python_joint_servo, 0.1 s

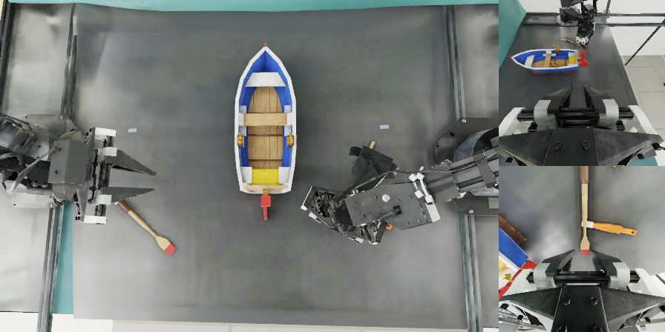R joints 20 9 34 3 47 134, -113 -158 22, -3 -1 -100, -44 -90 2, 34. L joints -30 -41 66 66 26 -80, -63 189 177, -3 -85 -53, -100 3 0, 22. Camera -149 -8 816, 18 3 -98, 2 -100 -3
right.servo_j([0.344, 0.150, 0.588, 0.047, 0.827, 2.339])
right.gripper.move(0.034)
left.servo_j([-0.525, -0.715, 1.153, 1.154, 0.448, -1.391])
left.gripper.move(0.022)

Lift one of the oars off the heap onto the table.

right.servo_j([0.341, 0.150, 0.605, 0.052, 0.826, 2.333])
right.gripper.move(0.035)
left.gripper.move(0.023)
